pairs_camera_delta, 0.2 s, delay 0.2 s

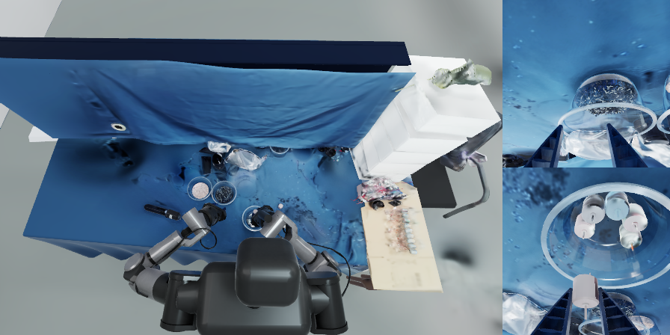R 23 230 1267, -25 -1 97, -72 67 -17, 24. L -160 203 1270, 23 -7 97, -90 -40 18, 40. Camera 1363, 0 -38 -92

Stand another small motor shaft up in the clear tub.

R: position x=-5 y=+5 z=+17 rotation rx=+0.1 ry=+0.6 rz=+1.7 grip=-10 | L: position x=+0 y=+0 z=+0 rotation rx=+0.0 ry=-0.1 rz=-0.1 grip=+1
